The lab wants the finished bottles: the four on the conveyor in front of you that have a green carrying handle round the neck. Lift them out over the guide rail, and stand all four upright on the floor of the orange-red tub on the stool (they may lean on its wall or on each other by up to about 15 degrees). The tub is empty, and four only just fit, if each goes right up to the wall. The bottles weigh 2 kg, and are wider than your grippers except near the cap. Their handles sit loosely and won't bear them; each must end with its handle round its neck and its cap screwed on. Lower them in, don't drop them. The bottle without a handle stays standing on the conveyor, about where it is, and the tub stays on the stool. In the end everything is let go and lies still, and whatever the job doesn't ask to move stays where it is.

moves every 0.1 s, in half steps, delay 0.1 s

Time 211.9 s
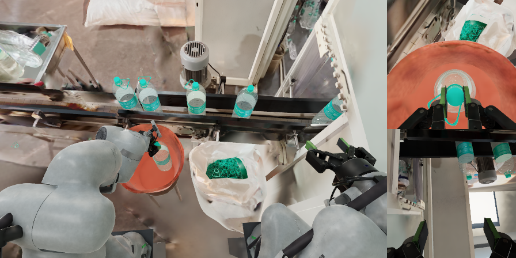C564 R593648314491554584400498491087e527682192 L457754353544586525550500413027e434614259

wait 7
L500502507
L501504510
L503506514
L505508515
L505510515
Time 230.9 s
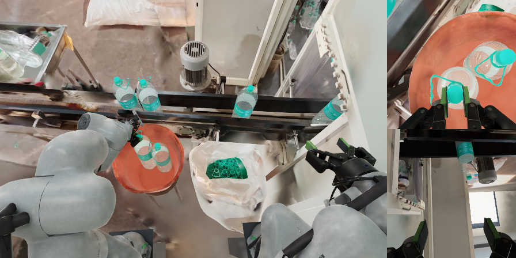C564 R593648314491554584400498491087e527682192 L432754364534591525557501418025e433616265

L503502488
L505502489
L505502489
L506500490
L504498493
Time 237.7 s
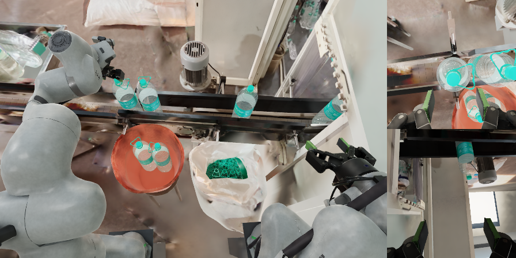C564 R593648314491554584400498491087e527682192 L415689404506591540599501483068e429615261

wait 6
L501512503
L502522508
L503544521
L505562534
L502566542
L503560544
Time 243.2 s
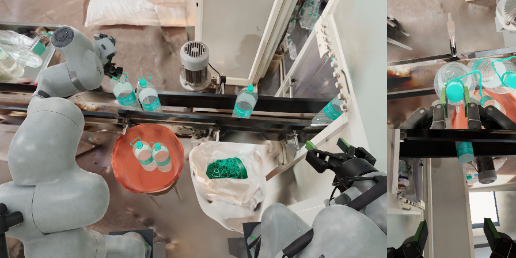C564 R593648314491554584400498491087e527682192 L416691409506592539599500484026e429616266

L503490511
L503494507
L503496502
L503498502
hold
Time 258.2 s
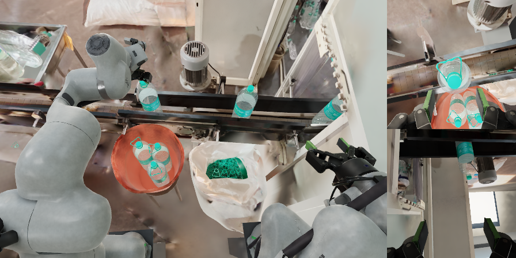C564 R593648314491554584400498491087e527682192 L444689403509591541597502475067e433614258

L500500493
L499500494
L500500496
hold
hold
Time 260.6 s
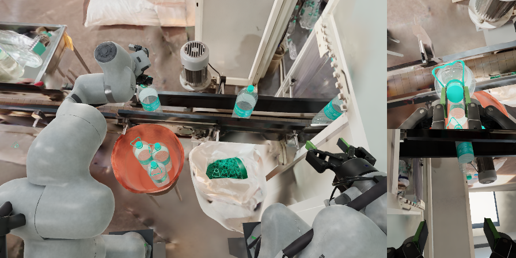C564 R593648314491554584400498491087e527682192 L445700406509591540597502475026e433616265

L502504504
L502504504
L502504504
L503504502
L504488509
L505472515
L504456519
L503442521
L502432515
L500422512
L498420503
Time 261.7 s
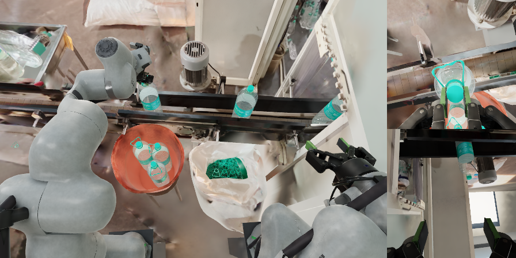C564 R593648314491554584400498491087e527682192 L445700408509592537597501474026e433616267

L498416496
L498416496507498500490
L498416496507498500490
L497416498507498500490
L497416498508498498490
L497416498508498498490
L497416498508498498490
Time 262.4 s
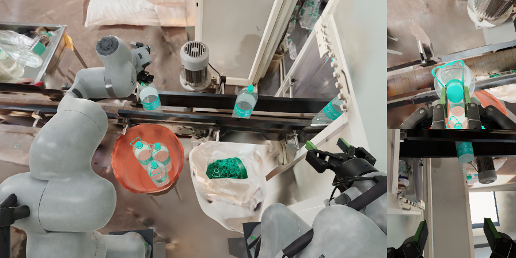C564 R593648314491554584400498491087e527682192 L445700407509593536596501474026e433616266

L498416499508498498490
L497422501510498499490
L497438501508498498490
L498466499506498499490
L500496500
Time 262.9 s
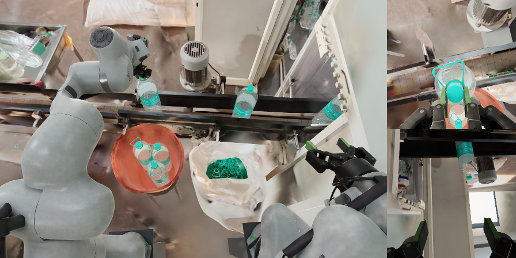C564 R593648314491554584400498491087e527682192 L445687407509591540597502474026e433615263

L502516504
L503524507
L502522508
L504516509
L503506511
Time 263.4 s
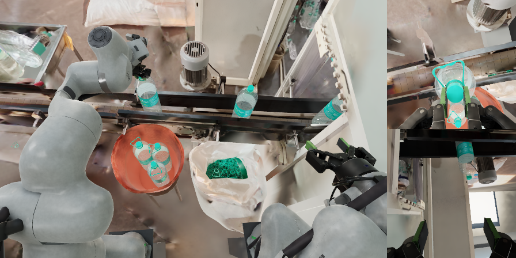C564 R593648314491554584400498491087e527682192 L445689406509592539597502474026e433615263

L502500508
L501494506
L501492503
L501492503
L500494500
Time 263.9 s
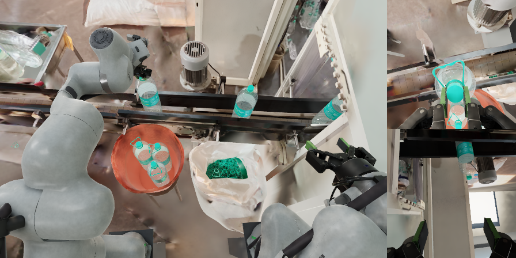C564 R593648314491554584400498491087e527682192 L445690407509591539597502474026e433615264

L501494498
L501496498
L501496498
L501486498
L501478498
L498454499498500499490
L499432497496500500490
L498400496493500500490
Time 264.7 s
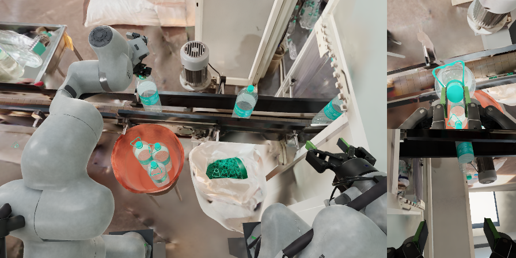C564 R593648314491554584400498491087e527682192 L445686408509591540597502474026e433615263

L497376498493500500490
L494364499490500501490
L490364501490500501490
L487384499489498503490
L485408498491498504490
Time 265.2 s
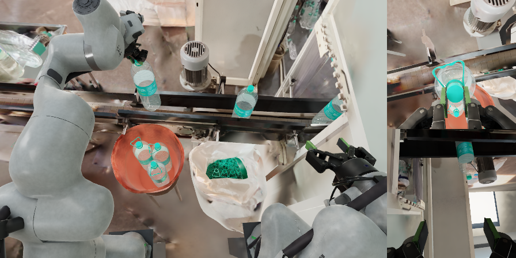C564 R593648314491554584400498491087e527682192 L446661406510593537597500474026e433615263

L478442486491506504490
L473470476493516503490
L462496448493528503490
L454508419494538501490
L443516379494546501490
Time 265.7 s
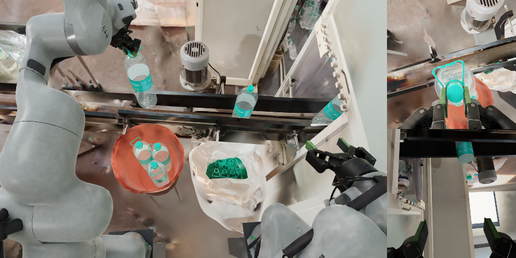C564 R593648314491554584400498491087e527682192 L442651401512593534594501465026e432614259

L440520347496550500490
L445528321496554500490
L453536308496556500490
L464544305497558498490
L476550308498558496490
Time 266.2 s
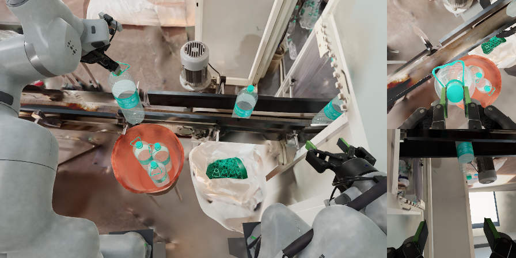C564 R593648314491554584400498491087e527682192 L431652375520594527577502437026e430612240

L484554315498558496490
L491554319499558494490
L494550329499556494490
L497544335499554494490
L500538356499546494490
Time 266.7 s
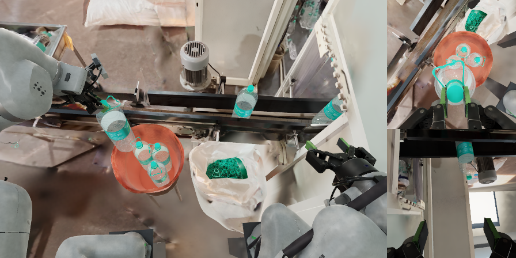C564 R593648314491554584400498491087e527682192 L425659344528594518551501414026e428615216

L502532376499540497490
L504524408498530499490
L505518435499524502490
L507512462497516501490
L508508479497510501490
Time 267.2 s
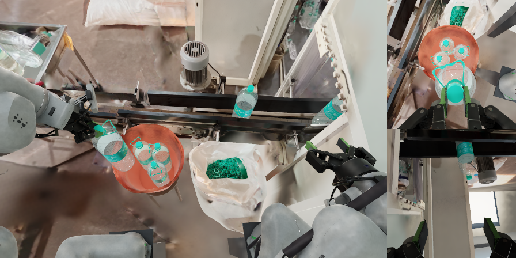C564 R593648314491554584400498491087e527682192 L424663328532594514536501407026e427620204

L509506486497508501490
L509504489496506502490
L509504489496506502490
L509504489496506502490
L506502490497504501490
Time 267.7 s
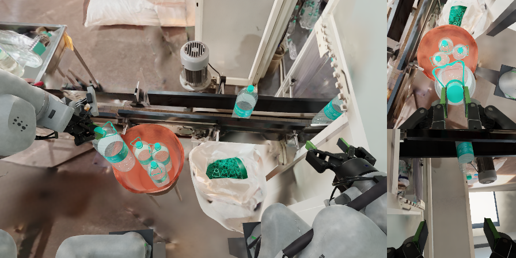C564 R593648314491554584400498491087e527682192 L424664327532594513534501406026e426620203

L504502490
L503500492
L500500496
hold
hold
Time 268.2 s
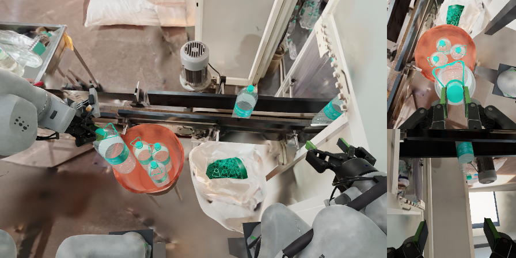C564 R593648314491554584400498491087e527682192 L425664326532594512533500406026e426620203

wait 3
L500510500
L502520501
L502550504
L502576508
L503604511
L503622511
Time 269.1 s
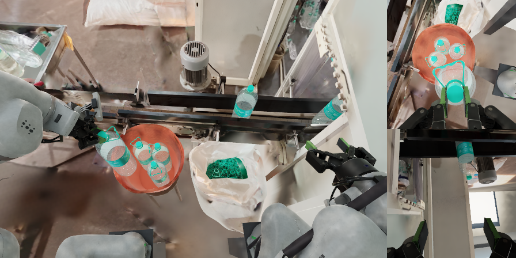C564 R593648314491554584400498491087e527682192 L425672326533594510533499405026e426621202

L503628511
L503630507
L504628505
L501626506
L502624508
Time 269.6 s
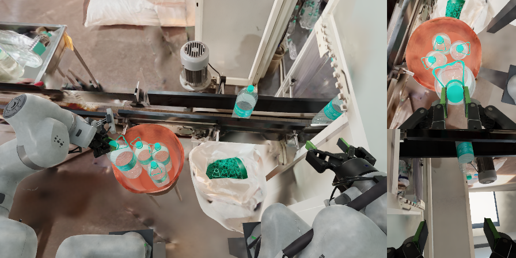C564 R593648314491554584400498491087e527682192 L426696328532594511533500406026e425620203

L501624510
L501626513
L503628514
L505630515
L506630513
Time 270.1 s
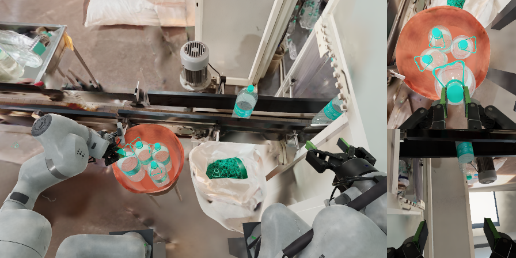C564 R593648314491554584400498491087e527682192 L427719329531594513532502405026e424618209

L507632511
L505634510
L505630508
L504628505
L500608500
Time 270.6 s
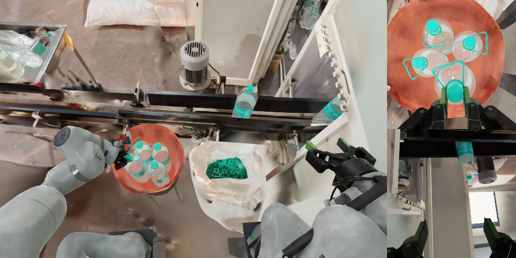C564 R593648314491554584400498491087e527682192 L429741332532594513532502405026e422613226

L497590498
L494568494
L494552494
L493542493
L494540491
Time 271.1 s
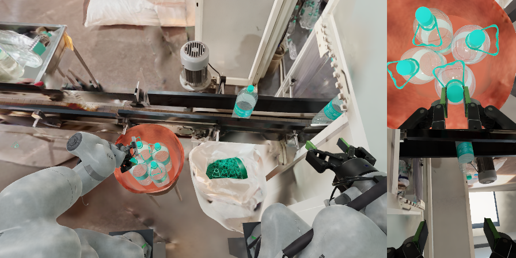C564 R593648314491554584400498491087e527682192 L430754332532594512532501405026e423612241

L494538491
L492538490
L492532490
L492524490
L493520489
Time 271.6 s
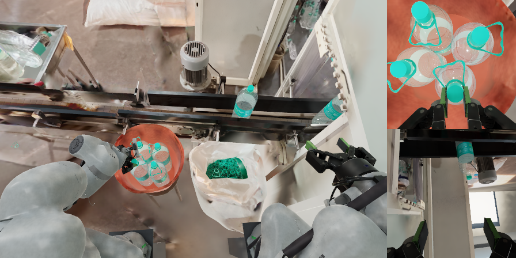C564 R593648314491554584400498491087e527682192 L430757332533594512532501405026e424612245

L493516489
L493516489
L493516489
L493516489
L493516489
